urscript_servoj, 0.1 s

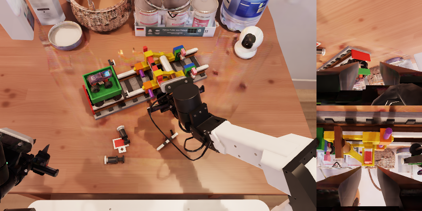R joints 36 99 51 18 13 4, 394 -38 118, 80 35 -49, -42 91 -2, 24. L joints 2 28 30 -46 9 22, 198 285 138, 71 -10 -70, 30 94 17, 34. Camera 3 -4 784, 45 -2 -90, 2 -100 3
servoj([0.6324, 1.7333, 0.8880, 0.3208, 0.2304, 0.0726]) # right
rq_move(184) # right
servoj([0.0368, 0.4874, 0.5218, -0.8091, 0.1614, 0.3763]) # left
rq_move(154) # left

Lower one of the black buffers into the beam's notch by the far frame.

servoj([0.6402, 1.6017, 0.8145, 0.2297, 0.2744, 0.1120]) # right
rq_move(183) # right
servoj([-0.0758, 0.5149, 0.5070, -0.8090, 0.1490, 0.4381]) # left
rq_move(155) # left
